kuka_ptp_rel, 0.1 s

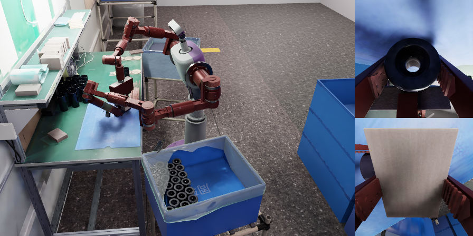R joints 35 104 -10 -55 111 89 120, 517 49 72, 1 0 -100, -80 -60 -1, 61. L joints -15 87 -8 -42 -127 102 -82, 561 74 30, -56 -42 -72, 59 -80 1, 50. Base. Camera 689 1765 1119, -24 -79 -56, -96 30 0

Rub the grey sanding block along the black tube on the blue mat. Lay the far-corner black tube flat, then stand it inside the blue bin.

R: PTP_REL {A1 0.16, A2 -0.37, A3 0.00, A4 -0.88, A5 0.09, A6 -0.18, A7 0.46}
R: GRIP(45.3)
L: GRIP(34.1)
